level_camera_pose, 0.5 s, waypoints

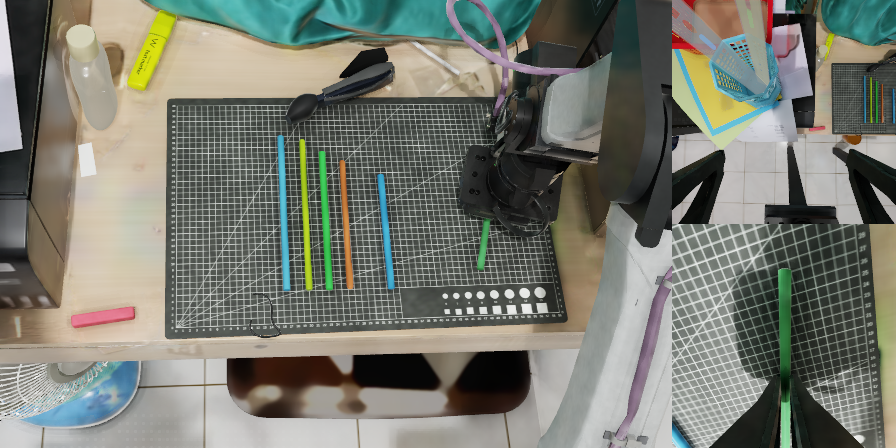R 265 820 394, 3 99 14, 98 0 -19, 6. L -283 393 260, -4 88 47, 100 1 8, 90. Camera 845, 10 91 41, 99 -11 0
R566705349503599514598500481006 L429598315496588547600501508090

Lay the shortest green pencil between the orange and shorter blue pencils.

R539697344500599516600500500000
